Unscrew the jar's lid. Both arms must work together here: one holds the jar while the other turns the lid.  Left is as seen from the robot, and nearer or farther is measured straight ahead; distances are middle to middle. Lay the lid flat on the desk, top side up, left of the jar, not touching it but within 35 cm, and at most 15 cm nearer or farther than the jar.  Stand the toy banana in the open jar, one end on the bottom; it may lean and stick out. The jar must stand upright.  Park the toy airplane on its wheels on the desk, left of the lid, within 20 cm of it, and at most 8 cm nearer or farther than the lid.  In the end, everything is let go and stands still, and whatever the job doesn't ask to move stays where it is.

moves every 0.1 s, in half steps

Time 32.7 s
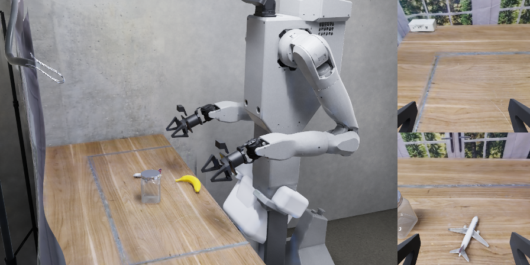C520 R464684758412537469467500594089e615672806 L508684638414537464463504593089e654671701

R498504494500494500500 L495502506497504497500
R494506489498490501500 L493506511496508493500
R487518479497478503500 L479506521492518488500
R480528471495470504500 L467506529488526483500
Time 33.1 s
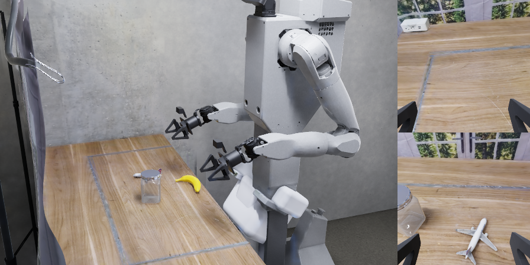C520 R464686754416536459457502590089e612672810 L505685641414541470471508595089e653672696

R477534467497464505500 L462508533485530480500
R475532468497464505500 L462508531483532478500
R475532468495464506500 L462508531483532478500
R475532466495464506500 L459508530483532478500
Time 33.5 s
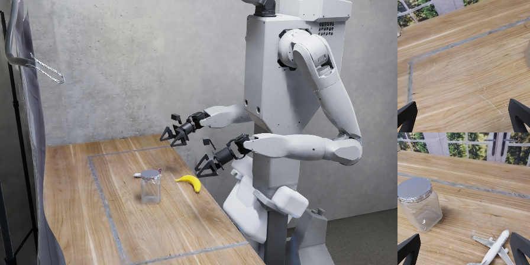C520 R460694747428531438436503576089e600674820 L497686650415551485495520598089e649673677

R475532466495462506500 L459508528483530480500
R473530467497462505500 L459506528481532481500
R471530469497464505500 L460506527481532479500
R471530467495464506500 L460506525481530479500
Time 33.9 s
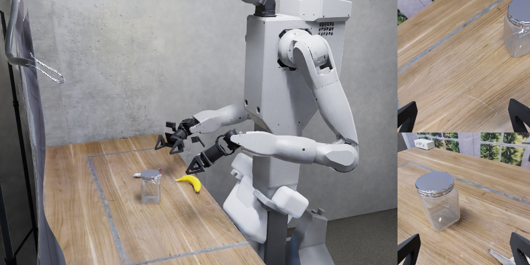C520 R457701739447527420417503556089e585675826 L489689658422562498521529593089e639673658

R471530467495464504500 L458502520481530481500
R469530468495464504500 L457504522483530480500
R467526470495464506500 L456504520481530481500
R467528470495466506500 L454504521481530481500
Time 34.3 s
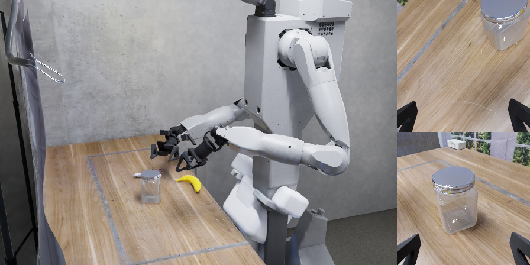C520 R454709732469523408405503532089e568675825 L482690665431572507544533584089e625669641

R467528469495466506500 L452504526481534479500e397472426
R467528469494464506500 L450504527480536477500e386466431
R465526463494466506500 L446504528478536476500e376462435
R462526460495468506500 L443504533478538476500e367454438
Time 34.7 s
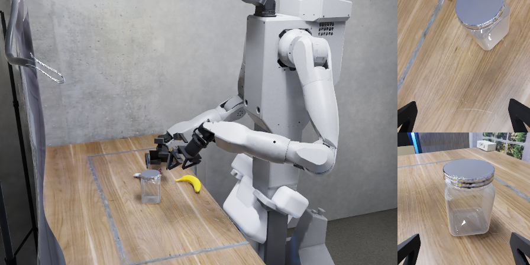C520 R451716725493519402400501507089e551675819 L476692672442580513562534571089e610665632

R470518451497478503500 L440506536476542472500e356448443
R479512440496488501500 L436506537474544471500e346444452
R488504449 L432506538473546469500e337440462
R499506465 L427506542471550467500e328436473
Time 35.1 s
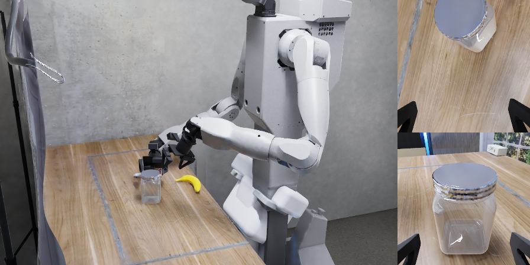C520 R447718715501516401400500499089e541675810 L470694677455588515577530556089e594660627

R500506487 L423504548471554467500e322434488
L420504553470556465500e317434504
R495498504 L418502560469558464500e311432520
R497498503 L416502558469560464500e312432535
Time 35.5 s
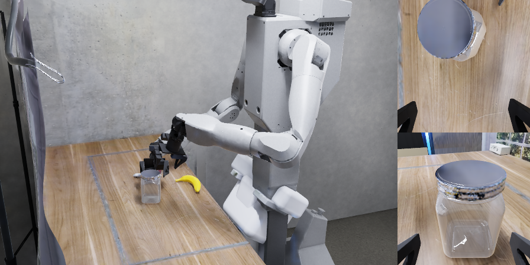C520 R448720713502517401400501498089e541675809 L463696683469594515590524536089e576654626

R497498503 L417500556468558464500e315430546
R497498503 L420498553470554465500e330432552
L432494545474546472500e356438550
L441492538478538478500e379444547
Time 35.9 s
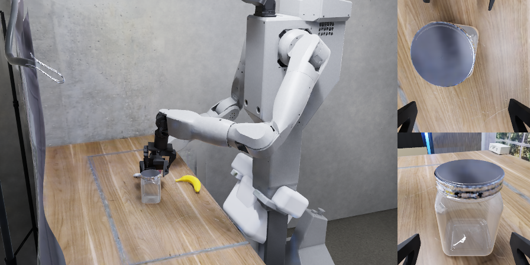C520 R448720714501517401400501499089e541675809 L455698690488599508599511511089e557647631

L449490531482530485500e406454541
L461490523489520491500e434466531
L476494518494512495500
L486500515496508495500
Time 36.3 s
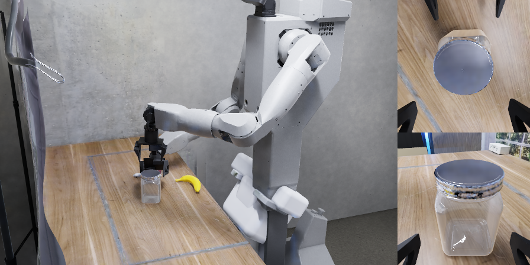C520 R448720714501517401400501499089e541675809 L448695695494600502600506497089e544640637

L496510508498506494500
L495508510498506494500e478480505
L492506515496508495500e473476507
L487500512495508497500
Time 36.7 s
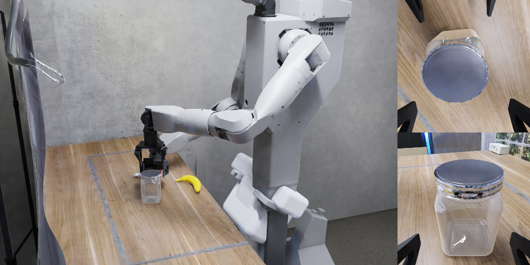C520 R448720714501517401400501499089e541675809 L448698695500600500600500493089e541637638

L486492509
L495498506
L501504502
L503504501
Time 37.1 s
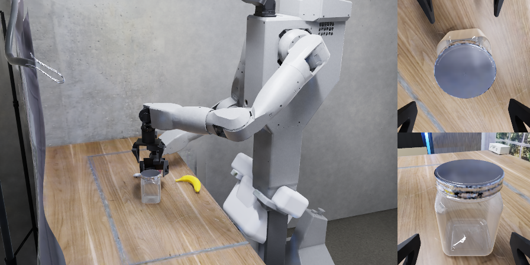C520 R448720714501517401400501499089e541675809 L446696696499600499600501492089e539636639

L503504501
L503504503
L501502504
hold
hold
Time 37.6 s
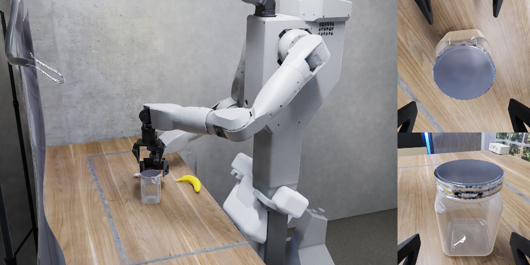C520 R448720714501517401400501499089e541675809 L446697696499600499600501492089e539636639

hold
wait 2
R496504495500498500500 L499500498500526500500
R493508490500496500500 L500500500500552500500
R490508474501494502500 L501502497500572500500
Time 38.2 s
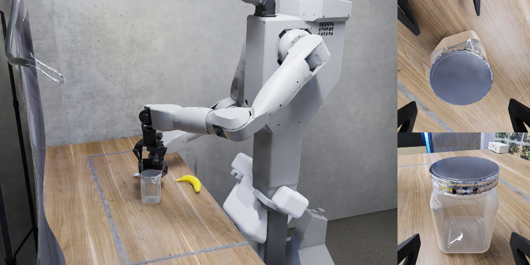C520 R446721714502517402400500498089e539674808 L448698698500600500594500466089e538635638

R493508458499494503500 L496494493500580500500
R500506448 L493490492500586500500e483458478
R504506448 L493492490501586502500e483458478
R504506453 L493492485499584503500
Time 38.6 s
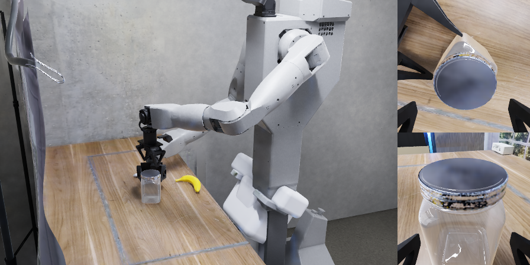C520 R446722706504517402400500496089e536674801 L448698699500600501556501417089e535629636

R501506458 L493492485499584503500
R500502466 L496494489498574501500
R500500475 L498494492500564500500
R500500487500498500460 L496502495500534500500
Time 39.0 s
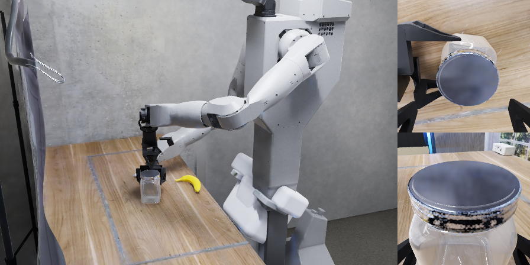C520 R446723700504517401400500496085e535674798 L448698699500600501510501401089e534625634

R501500496500500500460 L498512492498508501500
R501500497500500500460 L500526494e494490500
R503500497500500500460 L501530497e494490500
R501500497500500500460 L501526496
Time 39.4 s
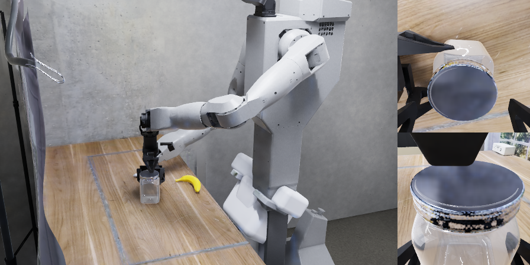C520 R446723700504517401400500496081e535674797 L449703697501600500508500400089e533624634

R501500497500500500460 L494510502
L497512505
L499510503
L499512503
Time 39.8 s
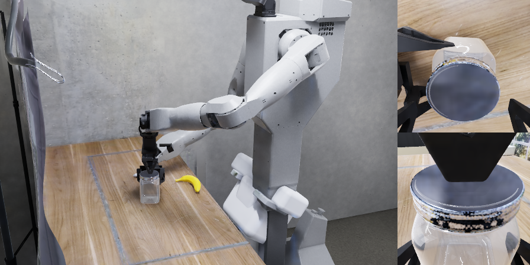C520 R446723700504517401400500496081e535674797 L448704697499600500509500400089e533624635

L501516502
L501516502
L501510504
L501506502
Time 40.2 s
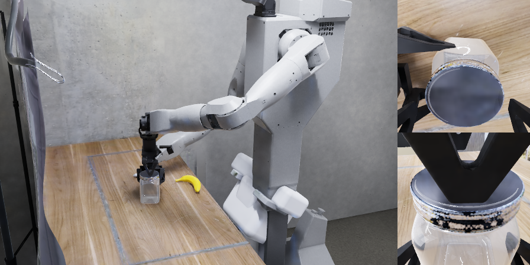C520 R446723700504517401400500496081e535674797 L448706697499600500509500400089e533625635

hold
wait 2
L499504498
L499506496
L496512495
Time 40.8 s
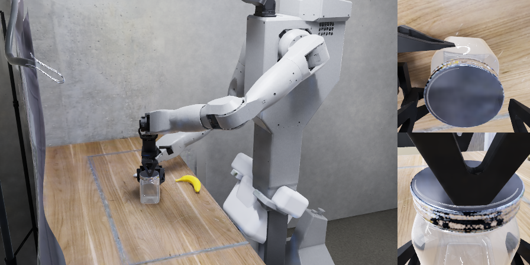C520 R446723700504517401400500496081e535674797 L447707697499600500509500400089e533626636

L496518495
L499524498
L503526501
L504520501
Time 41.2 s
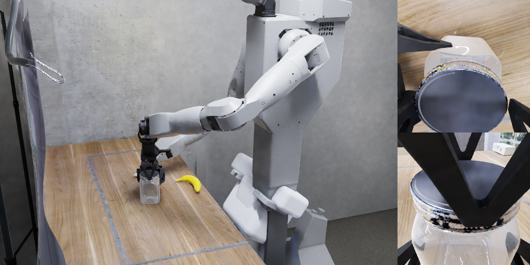C520 R446723700504517401400500496081e535674797 L446711696499600500510500401089e533627637

L503514501
L501506502502502499460
L500502500500502500460
L500500500500502500460
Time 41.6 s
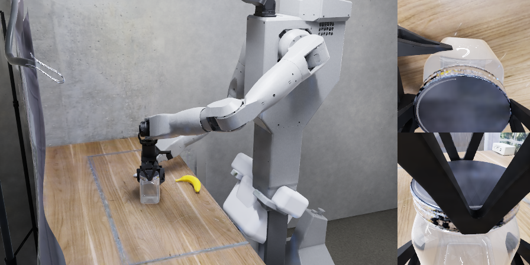C520 R446723700504517401400500496081e535674797 L447712697499600500510500400085e533628637

L502500499500502500460
L502500499500502500460
L502500499499468498490
L501500497499436498490
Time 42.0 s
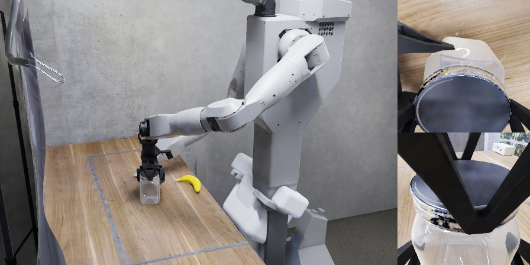C520 R446723700504517401400500496081e535674797 L447712697499600500523500403085e534629638

L502504499500414500490
L500504500500440500490
L502504499500438500490
L503502501502450499490
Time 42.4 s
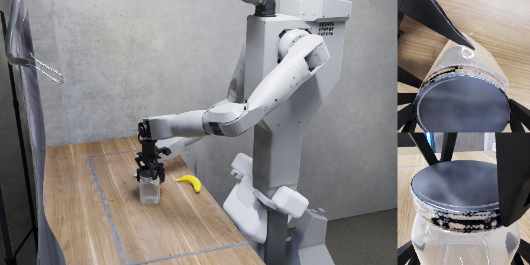C520 R446723700504517401400499496081e535674797 L446712697499600500564500424085e536633639

L504504501502438499490
L504502499500450500490
L504504501499430498490
L504502499499406498490
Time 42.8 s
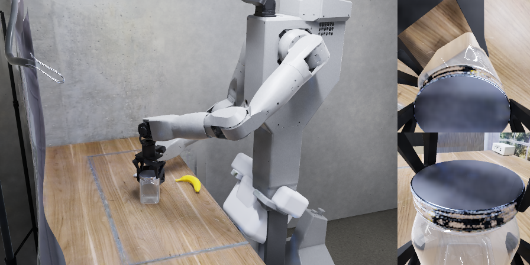C520 R446723700504517401400499496081e535674797 L446712696499600499591501458085e538637641

L504504501502386499490e525544526
L504506501502392499490e525544526
L505506503502398499490e524542528
L507498502499436498490
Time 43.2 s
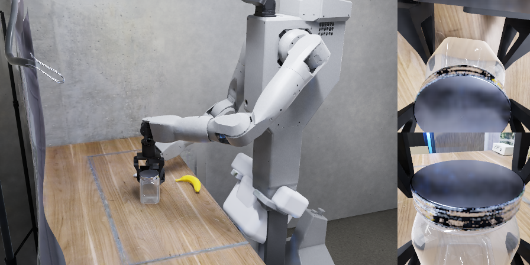C520 R446723700504517402400500496081e535674797 L446712696499600500598501520085e541643645

L507490502499474498490
L504476501
L503462501
L501460504
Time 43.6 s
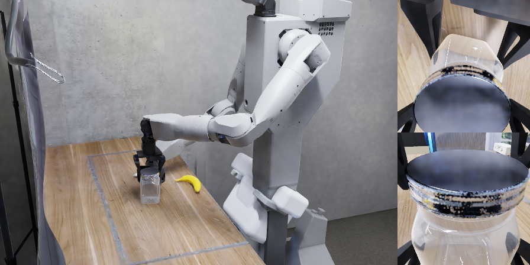C520 R446723700505517402400499495081e535674797 L446708696499600499597501525085e541643645

L501468504e501498496
L499484498e504504499
L499494496
hold
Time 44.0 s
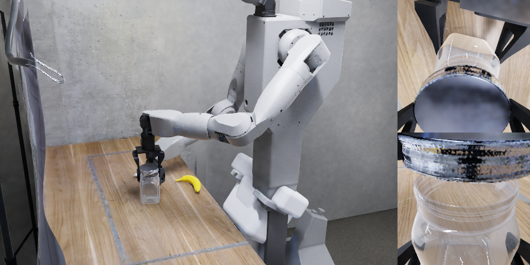C520 R446723700504517402400499496081e535674797 L446705696499600499597501526085e541642644

hold
hold
hold
hold
hold
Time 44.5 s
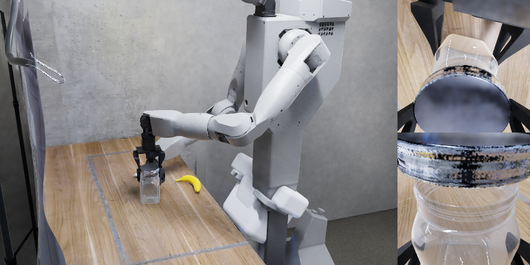C520 R446723700504517402400499496081e535674797 L446705696499600499597501526085e541643644

R500502500500500500514 L502494493500502500490
R500500500500500500510 L506488487
R499498511500500500509 L515486468500510500490
R500496519 L526490450500516500490
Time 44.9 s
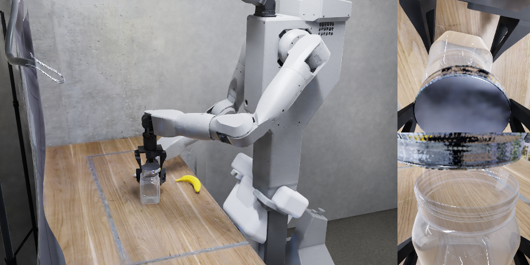C520 R446723700504517402400499496088e535674798 L448703694499600500598501521085e543642640

R501494542 L529496434500518500490
R498492566 L531500427498516501490
R496490579502498499500 L534504428498518501490
R495486582 L533504433500518500490
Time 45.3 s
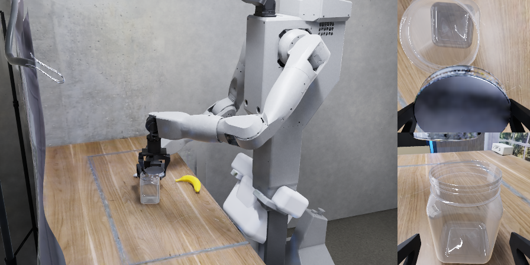C520 R445721711505517402400499495088e536674805 L454702681499600500600501509085e550640630

R491472570506498500500 L534514437499520498490
R487464563508498499500 L534522437499520498490
R484456562509496501500 L529534445500522500490
R482454562507498502500 L527546454500524500490e528494470
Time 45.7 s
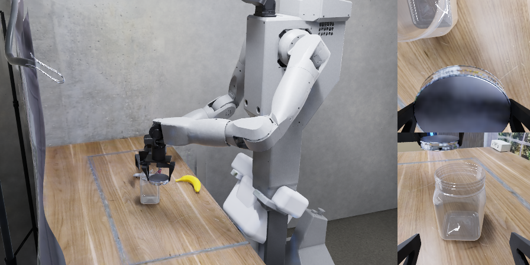C520 R442713723506522403400500494088e536672814 L459706670498600500600502494085e557639623

R482456562507498502500 L521562468499524498490e519500486
R484460562508496499500 L516566478499522498490
R485458559508496499500 L502566487500518500490
R483454560509496501500 L501568496500518500490
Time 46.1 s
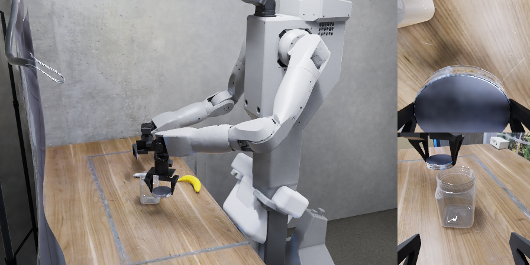C520 R438705734507527404400500492088e535668823 L462719665499600500598501480085e559640622

R482454560509496501500 L501574502499520498490
R485460557508496499500 L503570510499518498490
R489472537 L499544511500512500490
R493476530503498501500 L499534509500508500490
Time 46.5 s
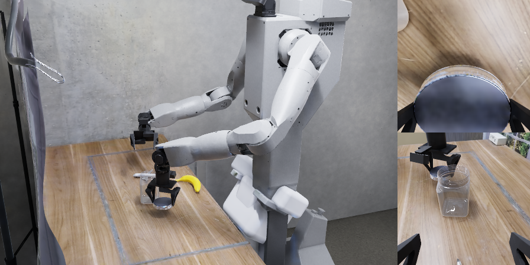C520 R435698744508532405400500492088e533665830 L463731666500600500595500470085e559643625

R494478527503498501500 L497534505500508500490
R495478525 L497534503500506500490
R495482523504498499500 L497526505500506500490
R496486520 L500524506
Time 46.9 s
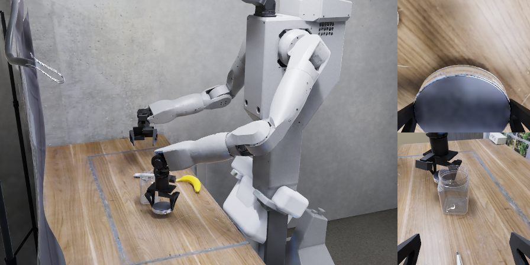C520 R434695748509533406400500491088e532663833 L462735665499600499594500467085e558645627

R498488513 L500522506
R499490509 L500520506
R501492508 L500518506
R500494506503498501500 L500514506
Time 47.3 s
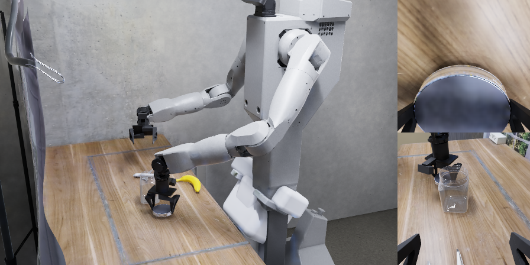C520 R434694750509534406400500490088e531662834 L462739665499600499594500467085e558646629

R499496504 L499514504
R501496502 L499514504
L499512504500502500514
L500506506500502500505
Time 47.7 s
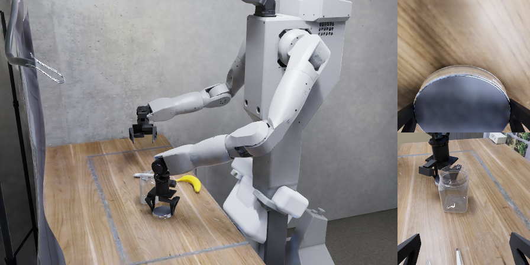C520 R433693750509534406400500490088e531662834 L462740665499600499594500467086e557646629

L498504507500502500505
L498502507
L498502507
L499502504
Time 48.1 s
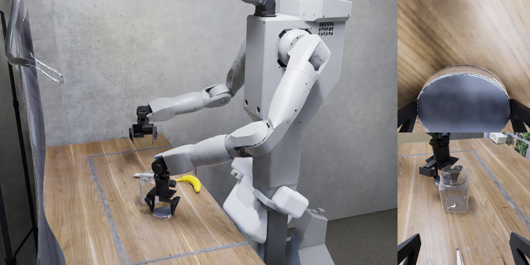C520 R434693750509534406401500490088e531662834 L462741666499600499594500467089e557646630

L499502504
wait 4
L500490500
L500480500
L504450505502502499500
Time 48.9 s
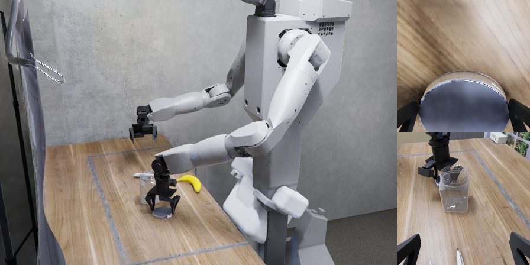C520 R434693750510534407401500490088e531662834 L463739668500600500594500465089e557646629

L507426510502506499500
L521406519504516499500
L529394531503526497500
L538394547507532496500
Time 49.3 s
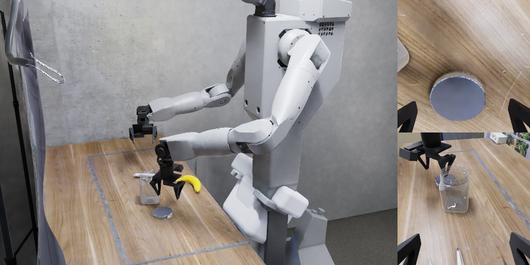C520 R434693750510534407401500490088e531662834 L469723675503600502588498452089e559642623

L539396555507532496500
L533418552505528496500
L527438546503524497500
L523454547505522496500
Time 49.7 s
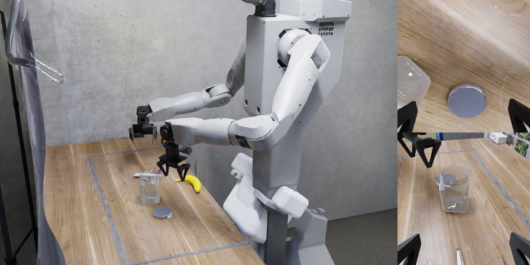C520 R434693750510534407401500490088e531662834 L475708686507600505577498436089e558638620

L525458553505524494500
L522464562505524494500
L516468570505524496500
L515476579505524496500e459486522
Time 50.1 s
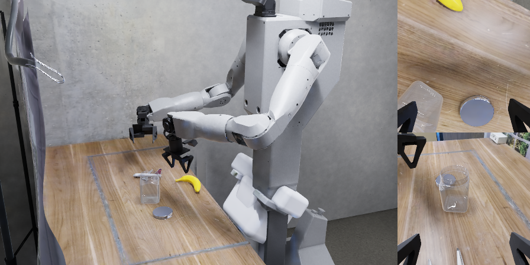C520 R434693750510534407401500490088e531662834 L480703696512599506566496425089e555637622

L515482581505524496500e455482523
L507486575503522497500
L500488578506520498500
L502498579505522496495
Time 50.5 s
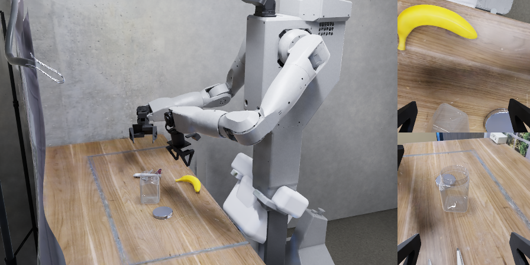C520 R434693750510534407401500490089e531662834 L482702712516599507554498416088e547636628

L503510577505524494495e451492545
L495520571505524494486e451488549
L483522566503524497490
L467526555504522499480
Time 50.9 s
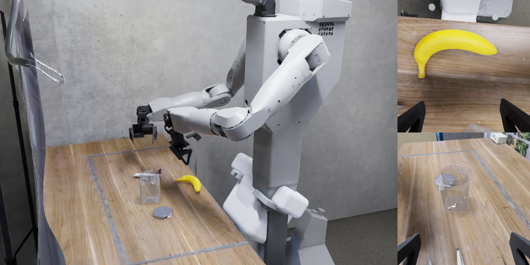C520 R434693750510534407401500490089e531662834 L482707725521597507538498408070e539636638

L472534545504520499485
L481532527501514497492
L483524518501510497486
L484522516502508499486
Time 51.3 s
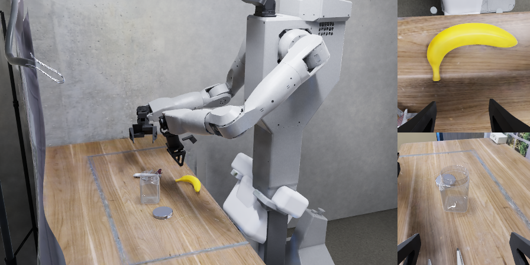C520 R434693750510534407401500490089e531662834 L478713730523597506529499404046e535637646

L487522511502506499492
L494518513501506497500
L493514511
L492510509500504500500
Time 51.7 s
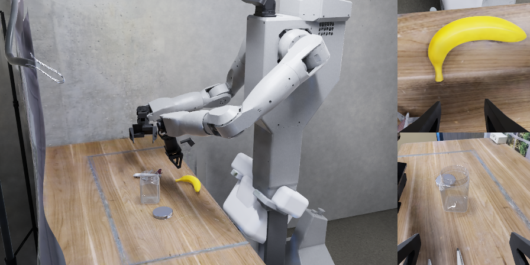C520 R434693750510534407401500490089e531662834 L476716732524597506525500403042e534638650

L494510508502504499495
L494512506502504499495e504514518
L494512506499504498500e504514520
L498510507
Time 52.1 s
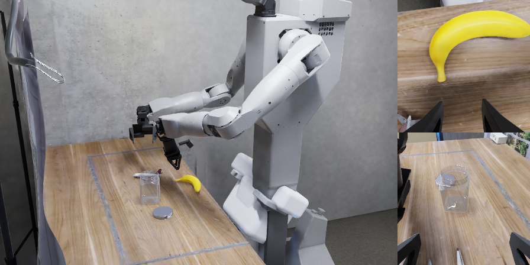C520 R434693750510534407401500490089e531662834 L475719733525597506523500403037e534640653

L500502506
L499498503
hold
L497498497
L499498496
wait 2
L499506504
L499514511
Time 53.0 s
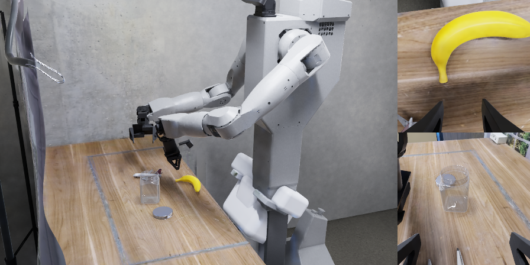C520 R434693750510534407401500490089e531662834 L474719733525597505523500403037e534640655

L497532522
L501546537
L506556544
L507552542502504499500e513534553
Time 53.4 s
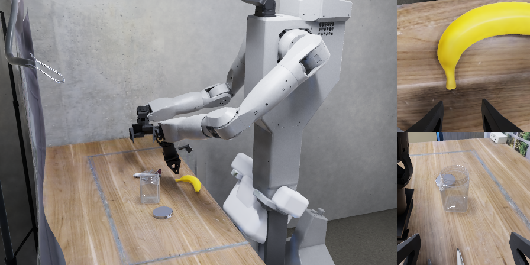C520 R434693750510534407401500490089e531662834 L473728738524597505522499402037e533643661

L505538528e513530542
L510534520
L512532511
L506526505
